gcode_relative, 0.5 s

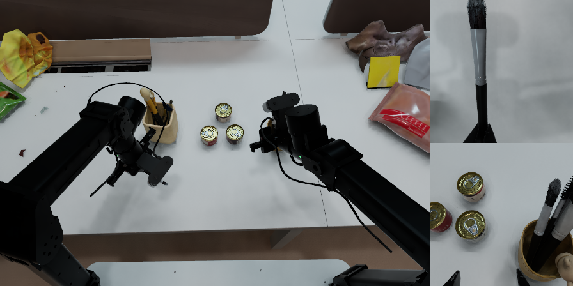R 374 -136 161, 66 30 -69, 31 -94 -10, 38. L 306 198 85, -5 -10 -99, -84 55 -2, 5. Camera -10 7 849, 45 0 -89, -1 -100 0

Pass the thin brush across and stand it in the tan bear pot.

T1 G91 G1 X-18.7 Y59.6 Z3.3 A14.0 B1.2 C4.2 S39.8
T2 G91 G1 X18.1 Y-46.4 Z24.4 A-8.4 B7.1 C14.0 S0.0
